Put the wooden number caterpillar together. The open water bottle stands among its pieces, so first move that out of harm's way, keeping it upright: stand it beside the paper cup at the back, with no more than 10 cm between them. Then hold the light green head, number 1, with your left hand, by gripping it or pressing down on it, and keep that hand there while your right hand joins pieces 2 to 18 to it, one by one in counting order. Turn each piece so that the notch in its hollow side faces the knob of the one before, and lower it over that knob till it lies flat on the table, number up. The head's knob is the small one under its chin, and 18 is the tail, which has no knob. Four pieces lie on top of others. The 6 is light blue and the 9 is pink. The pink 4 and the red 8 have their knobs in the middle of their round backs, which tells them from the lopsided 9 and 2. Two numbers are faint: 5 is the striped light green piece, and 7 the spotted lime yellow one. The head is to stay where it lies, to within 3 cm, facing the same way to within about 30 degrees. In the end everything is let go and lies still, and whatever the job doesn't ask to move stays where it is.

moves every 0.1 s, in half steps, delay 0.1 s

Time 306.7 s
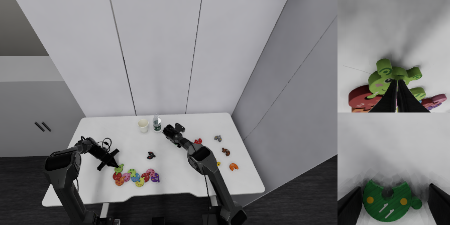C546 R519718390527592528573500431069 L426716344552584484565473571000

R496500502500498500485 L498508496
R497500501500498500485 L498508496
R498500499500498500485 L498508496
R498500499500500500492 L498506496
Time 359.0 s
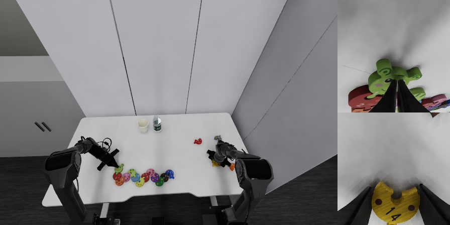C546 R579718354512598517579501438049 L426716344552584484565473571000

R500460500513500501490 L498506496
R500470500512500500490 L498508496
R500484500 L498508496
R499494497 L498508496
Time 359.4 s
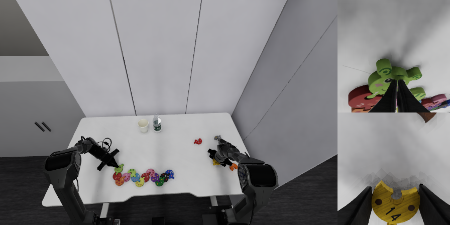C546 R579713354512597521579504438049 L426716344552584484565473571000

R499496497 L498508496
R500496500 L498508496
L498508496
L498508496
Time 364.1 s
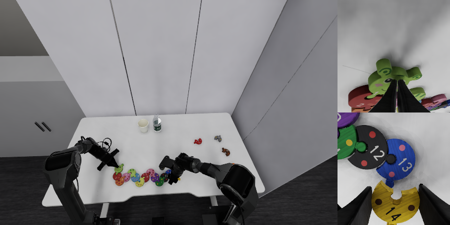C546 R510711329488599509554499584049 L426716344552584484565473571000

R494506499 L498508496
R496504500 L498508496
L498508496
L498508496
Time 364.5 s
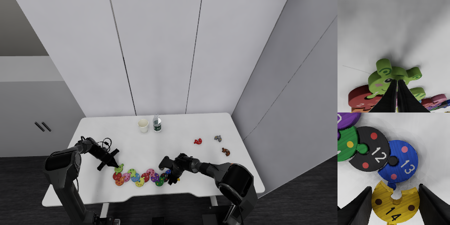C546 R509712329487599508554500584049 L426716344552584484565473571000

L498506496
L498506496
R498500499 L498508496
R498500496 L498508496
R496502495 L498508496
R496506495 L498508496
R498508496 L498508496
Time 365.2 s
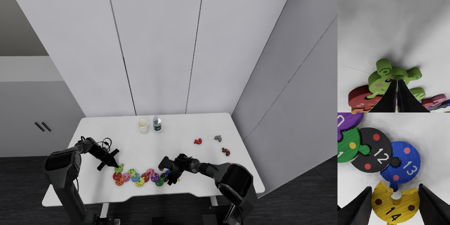C546 R509712328487599508554500584049 L426716344552584484565473571000

R500510496 L498506496
R502508497 L498508496
R504506498 L498508496
R504502498 L498508496
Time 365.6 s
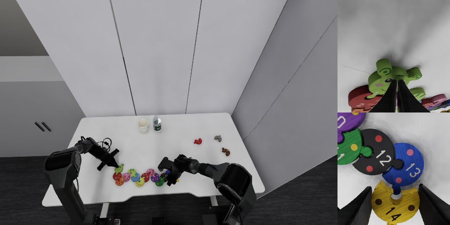C546 R508713328487599509554500584049 L426716344552584484565473571000

R504502498 L498508496
R504502498 L498508496
R504502498 L498506496
L498506496
L498508496
L498508496
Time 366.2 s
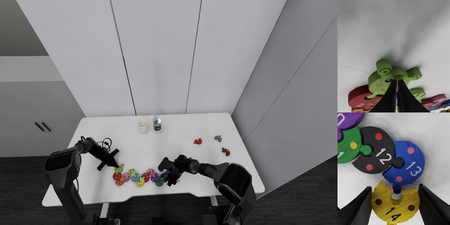C546 R509714328487599508554500584049 L426716344552584484565473571000

L498508496
R500502500 L498508496
R502506501 L498508496
R502508501 L498508496
R500510500 L498506496
R500510500 L498506496
R500508500 L498508496
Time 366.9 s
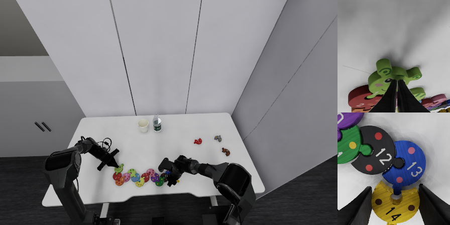C546 R509715328487599509554500584049 L426716344552584484565473571000

R500506500 L498508496
R502506501 L498508496
R502508501 L498508496
R502508501 L498506496
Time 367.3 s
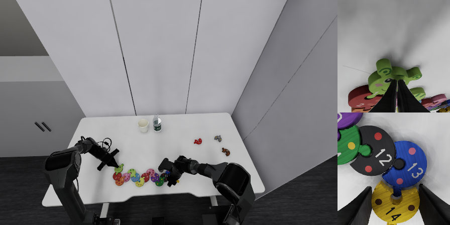C546 R508716328487599509554500584049 L426716344552584484565473571000

R502510501 L498508496
R503512499 L498508496
R503510499 L498508496
R503506499 L498508496
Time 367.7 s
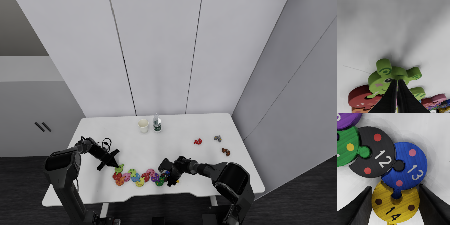C546 R508717328487599509554500584049 L426716344552584484565473571000

L498508496
L498508496
L498506496
L498506496
L498508496
L498508496
R500506500 L498508496
R500510500502500504490 L498508496
R500508500 L498508496
R500504500504500505490 L498506496
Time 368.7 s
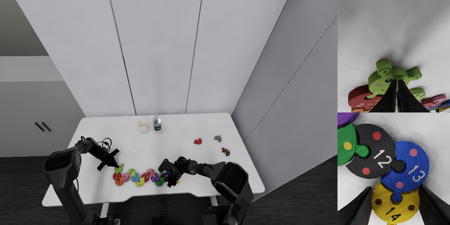C546 R509718328487599509554500584049 L426716344552584484565473571000

R500502500502500504514 L498506496
R500502500503500502508 L498508496
L498508496
L498508496
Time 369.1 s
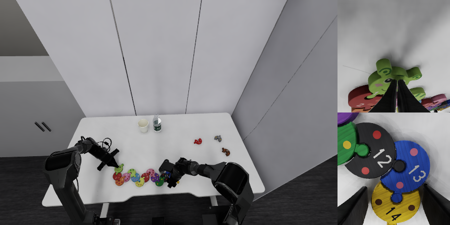C546 R509718327485598510554500584058 L426716344552584484565473571000

L498508496
L498508496
L498506496
R500492500502500501500 L498508496
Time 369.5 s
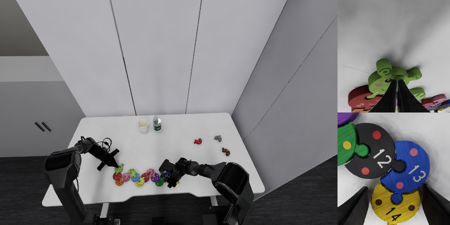C546 R509718327485598510554500584057 L426716344552584484565473571000

R500484500502498504500 L498508496
R499468502505498508500 L498508496
R499454502508498510500 L498508496
R514450511511494509519 L498508496
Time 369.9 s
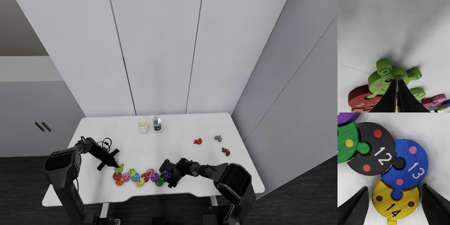C546 R509716327483598512554499584057 L426716344552584484565473571000

R535454519510490503519 L498508496
R560462529509486496510 L498506496
R573468534507484492500 L498506496
R581472532506482490500 L498508496
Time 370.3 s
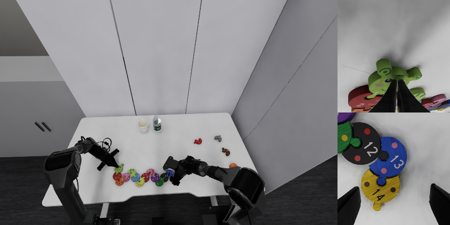C546 R514710331480596517550495586075 L426716344552584484565473571000

R585482532504482486500 L498508496
R586488531501484487500 L498508496
R588494532498484485500 L498508496
R564494522498488487500 L498508496
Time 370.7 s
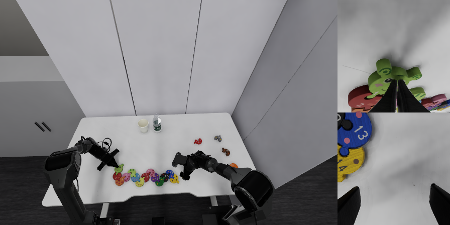C546 R527708337484597518542490590075 L426716344552584484565473571000

R564494522497488489500 L498508496
R570492528497488489500 L498506496
R582492535498484487500 L499508495
R560492529498488492500 L498508496
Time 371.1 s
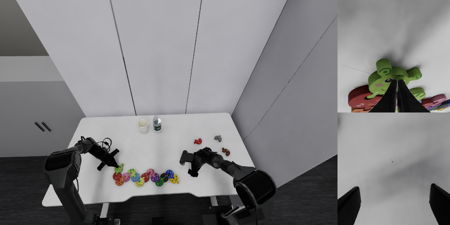C546 R539708341489598517537488592075 L426716344552584484565473571000

R559492530496486491500 L498508496
R567494533494486490500 L498508496
R579494536494484490500 L498508496
R561494527495486492500 L498506496
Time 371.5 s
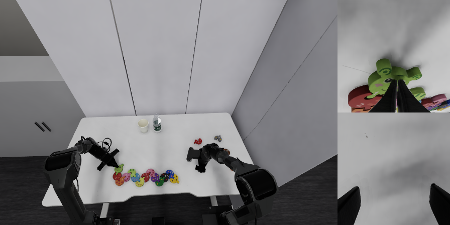C546 R547707346492598516531487594075 L426716344552584484565473571000

R562494525495486492500 L498506496
R568494531493484491500 L498508496
R579494536493482491500 L498508496
R561496527494484494500 L498508496
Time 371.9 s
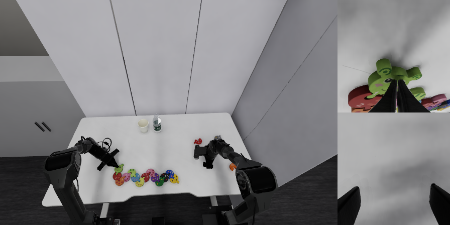C546 R558707350495599514524487596075 L426716344552584484565473571000

R562494525494484494500 L498508496
R570494528494482494500 L498508496
R580494534495480492500 L498508496
R562494525496482495500 L498506496
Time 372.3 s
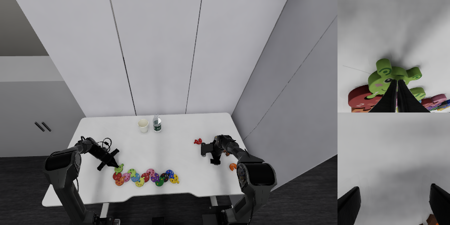C546 R571707356498599512514488598075 L426716344552584484565473571000

R562496525494480494500 L498508496
R568496527494478494500 L498508496
R578496533494476494500 L498508496
R563494524496480495500 L498508496
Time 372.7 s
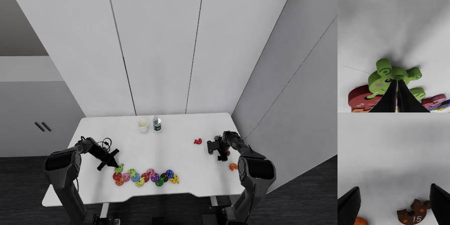C546 R580708360500599511505489599075 L426716344552584484565473571000

R554498518495482497500 L498508496
R548502517495482497500 L498508496
R548504517492482498500 L498506496
R543504514494484499500 L498506496
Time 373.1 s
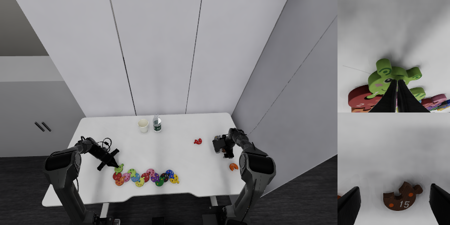C546 R590708365502599510493490599075 L426716344552584484565473571000

R536502510494488499500 L498508496
R525500505496492500500 L498508496
R520498505496492500500 L498508496
R519498504496494500500 L498508496
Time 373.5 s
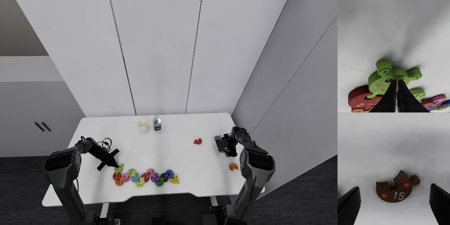C546 R595710367502600509487491599075 L426716344552584484565473571000

R520498505496494500500 L498508496
R521498503496494500500 L498508496
R521498503496494500500 L498506496
R518498501496494500500 L498506496
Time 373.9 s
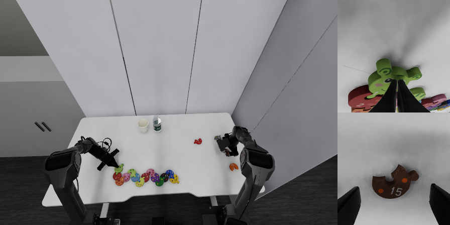C546 R598711369502600508484492598075 L426716344552584484565473571000

R513496498 L498508496
R508496498 L498508496
R507494497 L498508496
R507494497 L498508496
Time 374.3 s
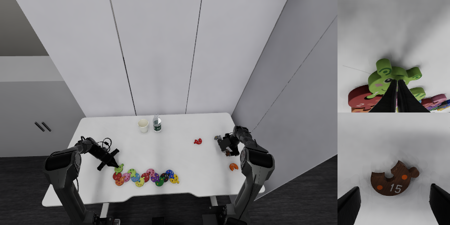C546 R599711369503600508483493598075 L426716344552584484565473571000

R507494497 L498508496
R504496498 L498506496
L498506496
L498508496
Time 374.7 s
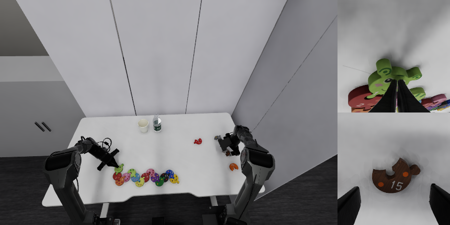C546 R599710369503600507482494598075 L426716344552584484565473571000

L498508496
L498508496
R500502500500506500492 L498508496
R500506500499512502492 L498508496
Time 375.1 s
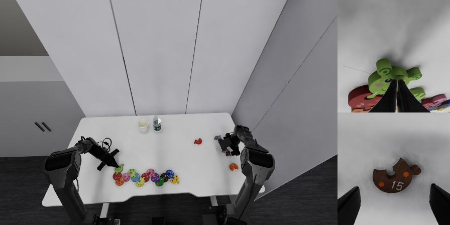C546 R599710369502600507482494598074 L426716344552584484565473571000

R498512499498522503491 L498506496
R498518499498532503495 L498506496
R498522499498540503500 L498508496
R497526501498546503500 L498508496
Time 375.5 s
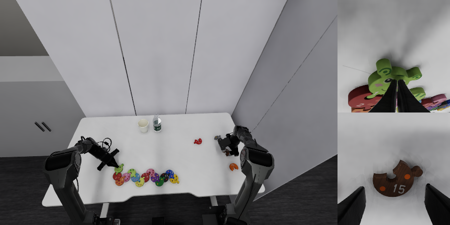C546 R599712368502600505493495600064 L426716344552584484565473571000

R499530502496536502500 L498508496
R500534504495522501500 L498508496
R500528504495510501500 L498508496
R499518506 L498508496
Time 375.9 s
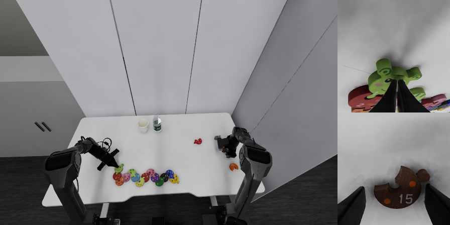C546 R599717368500600500511500599064 L426716344552584484565473571000

R499508506 L498508496
R500502504 L498506496
R500502504 L498508496
R498502503 L498508496
R498502503503502499492 L498508496
R498502503503502499492 L498508496
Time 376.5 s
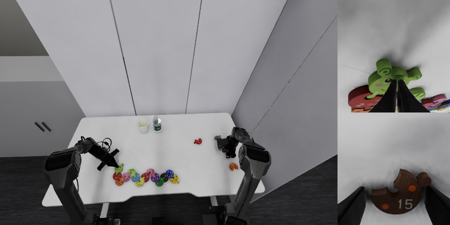C546 R599719368500600499511501599062 L426716344552584484565473571000

R499502502501500498485 L498508496
R500502500500500500485 L498508496
R498502499500500500485 L498506496
R498502499500500500485 L498506496
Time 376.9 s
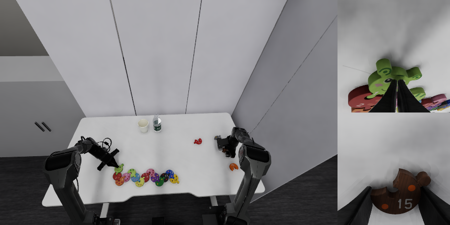C546 R599719368500600500512500599049 L426716344552584484565473571000

R498500499500500500492 L498508496
R498500499500500500492 L498508496
R498494499502500501492 L498508496
R498486499503500499490 L498508496
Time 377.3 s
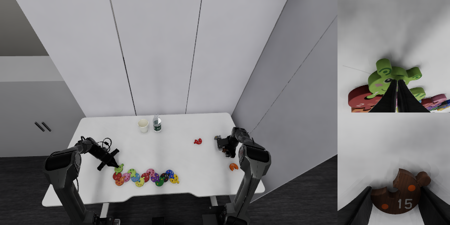C546 R599719368500600500512500599049 L426716344552584484565473571000

R501470498505500499490 L498508496
R500458500508500498490 L498508496
R499462502508500498490 L498508496
R499474502505500499490 L498506496
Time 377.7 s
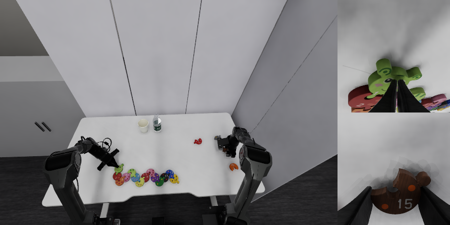C546 R599716368501600502512498599049 L426716344552584484565473571000

R498486499 L498506496
R498488499 L498508496
R500488500 L498508496
R500488500 L498508496
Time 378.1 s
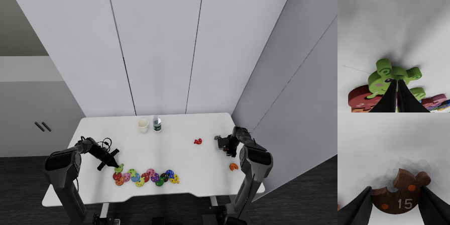C546 R599715368501600503512497599049 L426716344552584484565473571000

R500490500 L498508496
R500494500 L498508496
L498508496
L498506496
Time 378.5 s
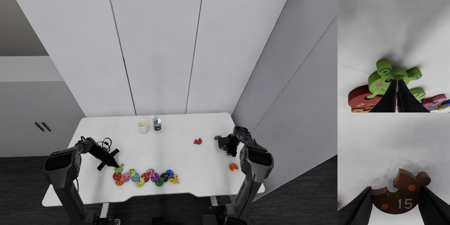C546 R599714368502600504512495599049 L426716344552584484565473571000

L498506496
L498508496
R489496498502504501490 L498508496
R481492496502510501490 L498508496
R460484493503520502490 L498508496
R446478489505528503490 L498508496
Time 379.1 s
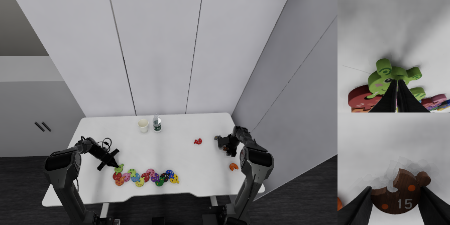C546 R598713368502600505516495599049 L426716344552584484565473571000

R429480486505536503490 L498506496
R420484485506542506490 L498508496
R442492491505530503490 L498508496
R442502491502532504490 L498508496
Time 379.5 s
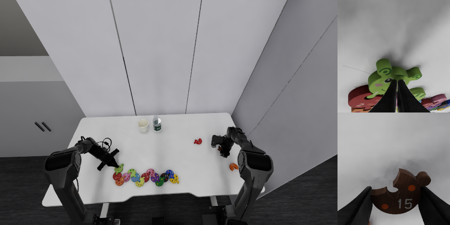C546 R587709365501600506534494594049 L426716344552584484565473571000

R433512491500534504490 L498508496
R446512493498528503490 L498508496
R444524492496530502490 L498506496
R442534491493534503490 L498506496
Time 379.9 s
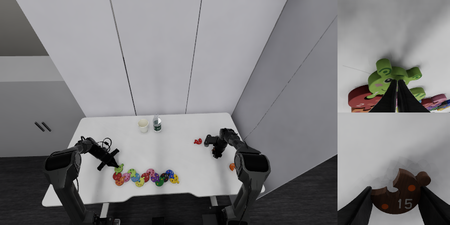C546 R577710363500600505550496587049 L426716344552584484565473571000

R458530491495528501490 L498508496
R474538494493518500490 L498508496
R486542496491508499490 L498508496
R493538500491504499490 L498508496
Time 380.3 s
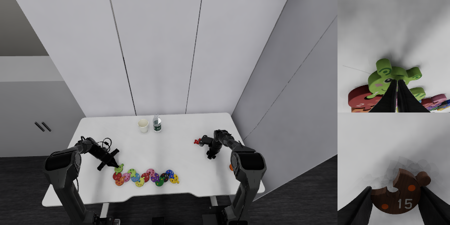C546 R571714362499600502562499579049 L426716344552584484565473571000

R496532500493502500490 L498508496
R498518503 L498506496
R498510508 L498508496
R499506509 L498508496
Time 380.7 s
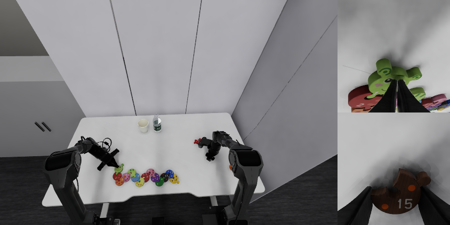C546 R570718361499600498563502578049 L426716344552584484565473571000

R499506509 L498508496
R499504509501498498514 L498508496
R499504509501498498513 L498506496
R498504508501500498509 L498508496
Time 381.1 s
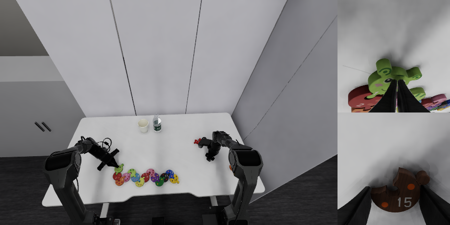C546 R570718361499600498562502578056 L426716344552584484565473571000

R499502506 L498508496
L498508496
L498508496
R500492500502500501500 L498508496
